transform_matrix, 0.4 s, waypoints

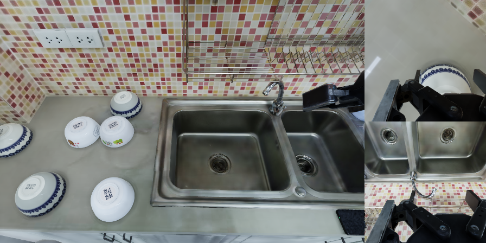R 351 -307 392, 49 -1 -87, 1 100 0, 88. L 443 782 112, -15 15 -98, 75 66 -1, 88. Camera 73 -24 695, 62 3 -79, 3 -100 -2
right matrix: -0.871 0.007 0.491 0.351 0.005 1.000 -0.005 -0.307 -0.491 -0.002 -0.871 0.392; gripper: 0.088
left matrix: -0.646 0.750 -0.146 0.443 0.734 0.662 0.153 0.782 0.212 -0.008 -0.977 0.112; gripper: 0.088

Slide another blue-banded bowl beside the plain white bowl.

left matrix: -0.568 0.814 -0.124 0.443 0.797 0.581 0.167 0.799 0.208 -0.004 -0.978 0.103
